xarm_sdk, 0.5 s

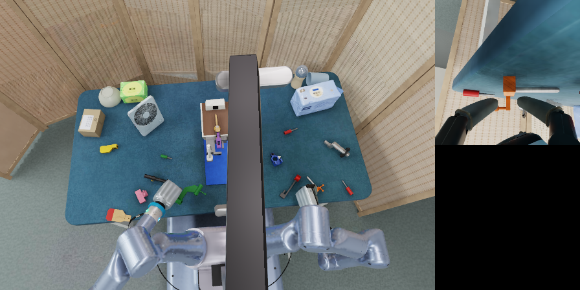R 187 -414 30, 36 -70 -61, 86 51 -8, 21, tips 3 76 130, 5 122 137, -7 87 84, -25 86 81, -44 91 80. L 211 201 57, 5 5 -100, 79 -61 1, 23, tips -1 70 135, 1 118 143, 11 83 87, 29 84 82, 48 90 80. Camera -38 22 1253, 37 -2 -93, -8 -100 -1
right.set_servo_cartesian([187.4, -413.5, 30.3, -172.7, 51.9, 126.6])
right.set_gripper_position(182)
right.move_thumb(2.9, 76.2, 130.4)
right.move_index(5.2, 121.9, 137.3)
right.move_middle(-6.9, 86.8, 83.8)
right.move_ring(-25.1, 86.2, 80.7)
right.move_little(-44.3, 91.0, 80.2)
left.set_servo_cartesian([211.5, 201.3, 57.1, 179.5, -3.8, 52.6])
left.set_gripper_position(200)
left.move_thumb(-0.6, 70.1, 135.2)
left.move_index(1.1, 117.7, 142.6)
left.move_middle(11.1, 82.8, 87.0)
left.move_ring(29.0, 83.6, 82.3)
left.move_little(47.7, 89.6, 80.0)

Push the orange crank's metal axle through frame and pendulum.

right.set_servo_cartesian([187.4, -413.7, 30.5, -172.8, 51.8, 126.5])
right.set_gripper_position(228)
right.move_thumb(2.9, 76.3, 130.4)
right.move_index(5.2, 121.7, 137.2)
left.set_servo_cartesian([214.6, 144.6, 58.6, 175.6, 5.8, 60.3])
left.set_gripper_position(0)
left.move_index(1.1, 116.9, 142.3)
